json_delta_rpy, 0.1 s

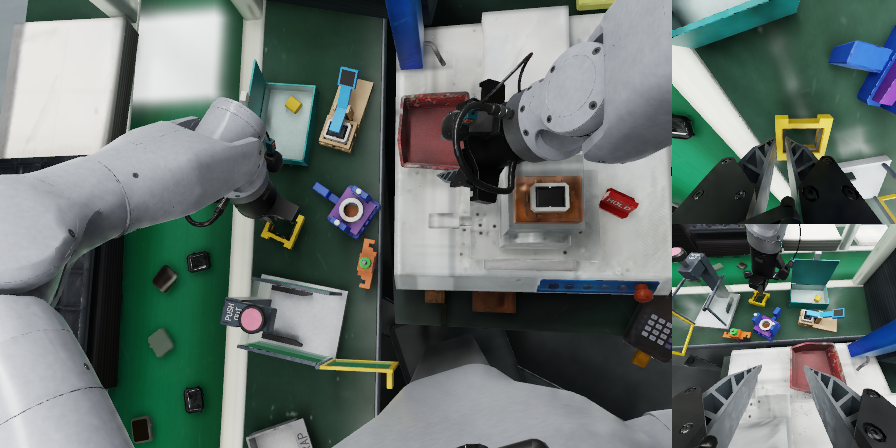R 308 -97 155, 24 52 -82, 91 -42 0, 48. L 346 202 -7, -20 17 -97, -67 -74 1, 10. Camera 136 -40 829, 20 15 -97, -31 -93 -21

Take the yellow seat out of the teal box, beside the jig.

{"right": {"grip": 0.60}, "left": {"position": {"x": -1.1, "y": -1.3, "z": -2.5}, "rotation": {"roll": -0.2, "pitch": 0.1, "yaw": 0.1}, "grip": 0.00}}
